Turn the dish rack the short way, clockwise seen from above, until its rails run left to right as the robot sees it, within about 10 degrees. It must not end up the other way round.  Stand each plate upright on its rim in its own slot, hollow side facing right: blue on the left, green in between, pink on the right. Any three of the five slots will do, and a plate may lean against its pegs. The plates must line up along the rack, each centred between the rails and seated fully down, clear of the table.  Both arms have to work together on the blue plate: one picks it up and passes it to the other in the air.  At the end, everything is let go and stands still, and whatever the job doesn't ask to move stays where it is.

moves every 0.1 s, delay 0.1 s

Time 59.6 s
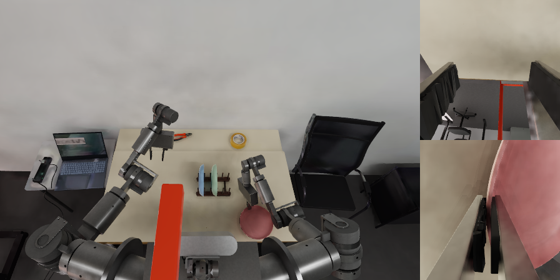C556 R568861370518586453531450419003e597813342 L435797415488592462599511496056e415755376

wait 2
R497498503500499503497e500499502
R490491511499496511497e502496508
R481482522499493521497e504491516
R474471533501490530497e506487522
R470459541504488537497e507484525
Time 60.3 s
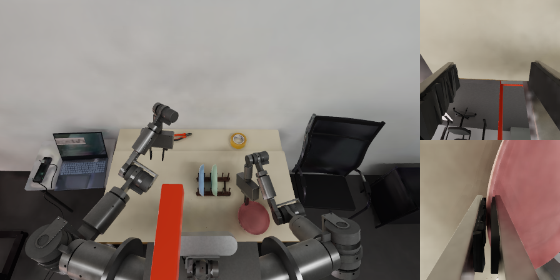C556 R561855377500588453549459423003e598810346 L435797415488592462599511496056e415755376

R469447546508487541497e508481527
R472435549512487542497e509479528
R476426549515488542497e510478527
R484425544517490538497e510479524
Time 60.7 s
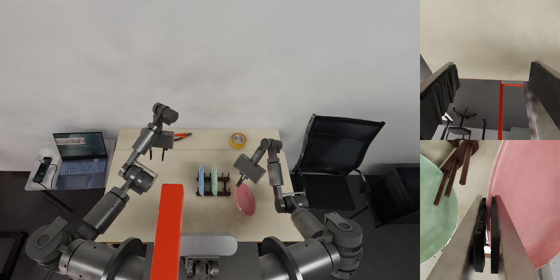C556 R547829397454579459576511435003e601802358 L435797415488592462599511496056e415755376

R492431537517492532497e509482519
R496445527514495524497e507486514
R499467516509498514497e504492508
R501489505503499505497e501497503
